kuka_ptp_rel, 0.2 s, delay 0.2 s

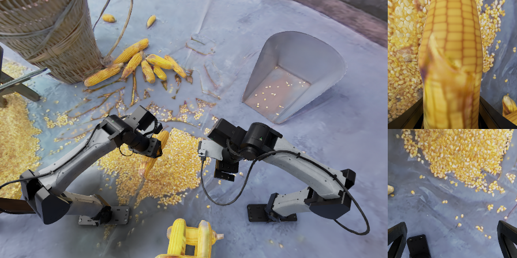R joints 60 82 93 -85 -1 -22, 140 -109 256, 14 25 -96, 98 -16 10, 98. L joints -39 83 78 -70 12 -21, 208 133 187, 7 -32 -95, -36 -89 27, 52. Camera -114 -7 930, 50 -2 -87, -2 -100 1

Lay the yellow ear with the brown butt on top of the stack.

R: PTP_REL {A1 -4.63, A2 -0.34, A3 -0.13, A4 -0.46, A5 -1.34, A6 -4.45}
R: GRIP(97.9)
L: PTP_REL {A1 -4.85, A2 0.26, A3 2.00, A4 -2.48, A5 0.97, A6 2.72}
L: GRIP(11.8)
